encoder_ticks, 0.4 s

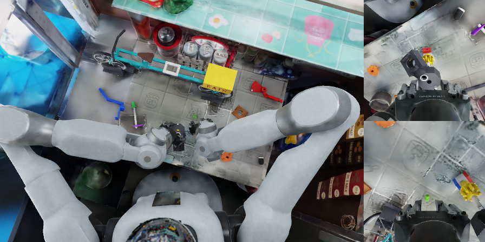R joints 54 65 -117 134 -29 -15 -43, 356 -118 54, 40 8 -91, -21 98 0, 32. L joints -29 -57 73 -134 35 -24 66, 313 -42 141, 29 -30 -91, 72 70 0, 51. Camera 160 -41 1182, 17 -1 -98, -6 -100 0
2660,2791,715,3572,1723,1881,1557,32,1713,1394,2875,526,2449,1779,2793,51

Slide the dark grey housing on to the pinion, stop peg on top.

2660,2791,715,3572,1723,1881,1557,33,1739,1389,2895,528,2486,1797,2793,37
